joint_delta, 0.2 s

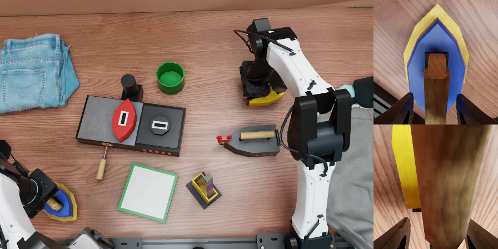R joints 9 133 109 -68 -8 97, 436 -158 47, -4 13 -99, -100 -3 3, 50. L joints 46 75 47 -64 0 -4, 133 382 84, -2 -2 -100, 76 -65 0, 42. Camera 25 31 893, 34 -1 -94, -3 -100 0

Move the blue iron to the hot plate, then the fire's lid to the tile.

R501477480505502501499 L500500500500500498499
